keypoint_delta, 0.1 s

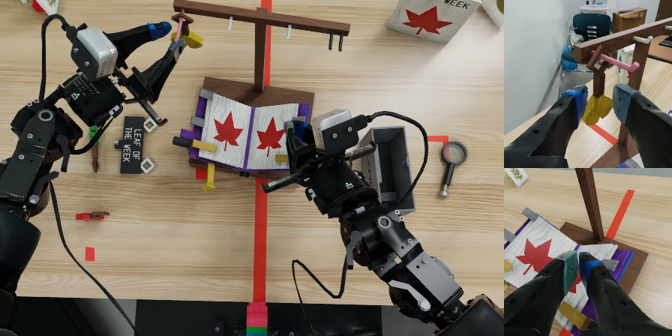R 54 660 206, -44 41 80, 90 21 39, 0. L -101 576 298, 76 -1 65, 65 1 -76, 22. Camera 822, 0 98 22, 100 0 0

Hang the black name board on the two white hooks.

R500500500500501500500501500 L481506473493515511482519513
